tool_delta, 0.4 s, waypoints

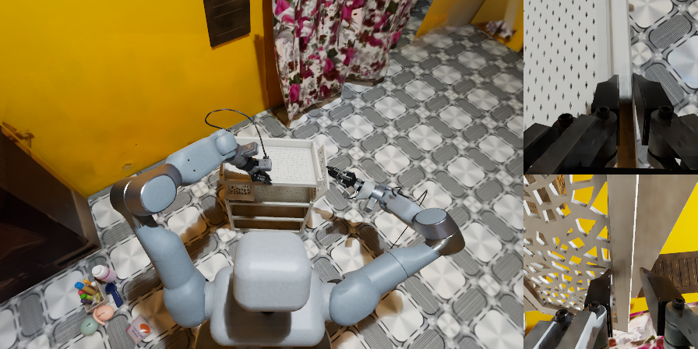R 302 1044 658, -85 -4 53, 5 -100 0, 24. L 44 993 563, 57 82 -2, -4 0 -100, 11. Camera 1591, 1 86 52, 100 -1 0

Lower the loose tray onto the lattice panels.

R503500507494499503501 L500500500500500500489
